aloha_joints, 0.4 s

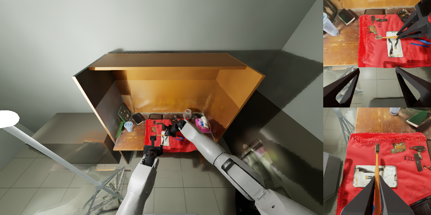R joints -35 -14 45 57 14 -10 59, 658 26 78, 8 61 -79, 100 0 9, 11. L joints -10 8 -17 -105 23 46 -26, 526 121 117, 70 -1 -71, -2 -100 0, 89. Torso joints -382. Base. Camera 155 60 862, 74 0 -67, 0 -100 0
[-0.168, 0.146, -0.305, -1.837, 0.397, 0.801, -0.453, 0.99, -0.614, -0.251, 0.790, 0.991, 0.247, -0.173, 1.032, 0.12, -0.382, 0.000, 0.000, 0.000]

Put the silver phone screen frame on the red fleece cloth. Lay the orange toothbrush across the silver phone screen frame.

[-0.168, 0.146, -0.305, -1.837, 0.398, 0.800, -0.453, 1.00, -0.616, -0.229, 0.781, 0.905, 0.239, -0.091, 0.994, 0.04, -0.382, 0.000, 0.000, -0.001]
